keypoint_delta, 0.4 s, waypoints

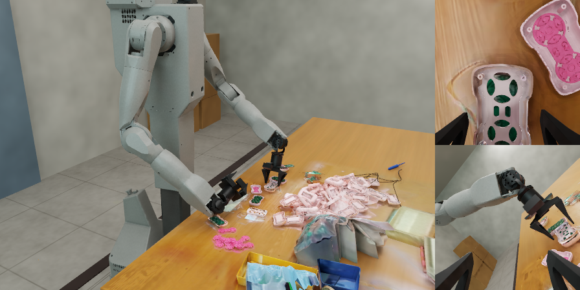R 103 741 1578, 55 -26 79, 66 71 -23, 70. L 281 851 1770, -16 95 -26, -82 2 57, 67. Base. Camera 885, 0 34 94, 100 0 0

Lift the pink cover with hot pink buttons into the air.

R500500500497497501503503499 L494482489502500496505499500 B500500500
